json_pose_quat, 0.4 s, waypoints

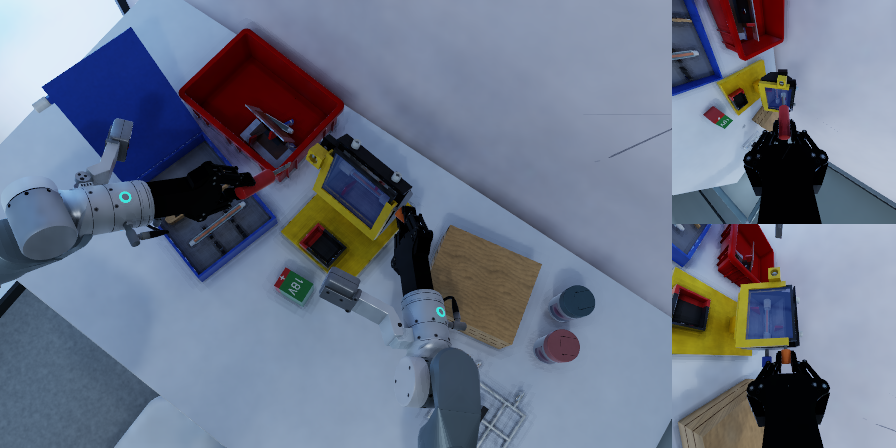R 663 -65 166, 72 60 -34, 45 -4 89, 17. L 541 133 246, 74 -42 -53, 56 -5 83, 20. Camera 383 -143 1030, 23 17 -96, 60 -80 0
{"right": {"position": [0.663, -0.065, 0.166], "rotation": [0.156, 0.462, 0.676, 0.553], "gripper": 0.017}, "left": {"position": [0.541, 0.133, 0.246], "rotation": [0.444, 0.700, 0.525, 0.194], "gripper": 0.020}}

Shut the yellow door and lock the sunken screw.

{"right": {"position": [0.677, -0.067, 0.160], "rotation": [0.157, 0.462, 0.675, 0.553], "gripper": 0.000}, "left": {"rotation": [0.445, 0.699, 0.525, 0.194], "gripper": 0.000}}
